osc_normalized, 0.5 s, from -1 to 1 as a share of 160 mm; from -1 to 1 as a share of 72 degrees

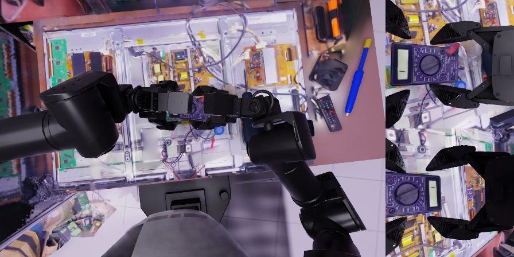R 355 -76 129, 18 65 -74, 98 -18 8, 75. L 361 -37 133, 0 -43 -90, -98 17 -9, 86. Camera 273 -61 760, 2 -2 -100, -11 -99 2

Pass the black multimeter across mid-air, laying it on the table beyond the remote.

[-0.025, -0.175, -0.037, 0.000, 0.000, -0.072, 0.27, -0.065, 0.249, 0.131, 0.001, 0.002, 0.008, -0.78]
